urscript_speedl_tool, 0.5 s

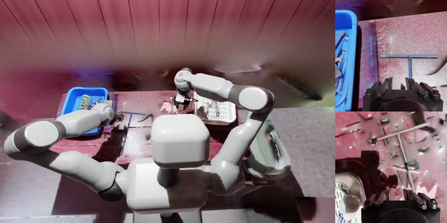R 90 1050 648, 3 100 9, -98 1 22, 33. L -278 1062 591, 5 89 46, 99 -1 -10, 31. Camera 1158, 1 86 51, 100 -1 0

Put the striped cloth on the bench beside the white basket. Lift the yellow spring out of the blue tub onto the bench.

speedl(in_tool([-0.206, -0.195, 0.008, 0.09, 0.08, 1.31]), a=5) # right
rq_move(86) # right
speedl(in_tool([0.056, -0.251, 0.003, 0.07, -0.09, -0.12]), a=5) # left
rq_move(93) # left
